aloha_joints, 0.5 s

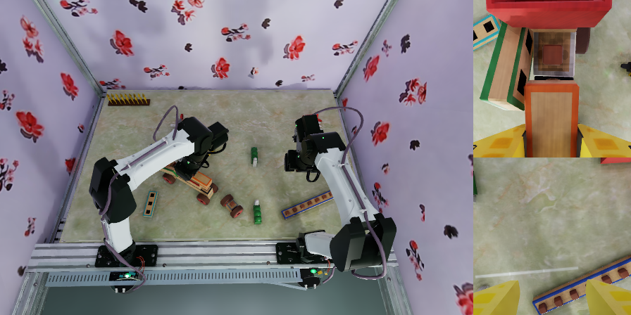R joints 8 75 67 -68 3 10, 257 -278 160, 24 -3 -97, -5 -100 2, 48. L joints -47 110 100 -89 -15 -106, 253 98 143, 8 30 -95, 85 -52 -9, 31. Camera -121 -44 912, 48 -3 -88, -2 -100 2
[-0.817, 1.915, 1.738, -1.556, -0.267, -1.850, 0.33, 0.134, 1.307, 1.164, -1.188, 0.059, 0.176, 0.52]

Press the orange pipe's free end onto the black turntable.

[-0.815, 1.896, 1.698, -1.539, -0.261, -1.847, 0.00, 0.134, 1.307, 1.164, -1.188, 0.059, 0.176, 0.51]
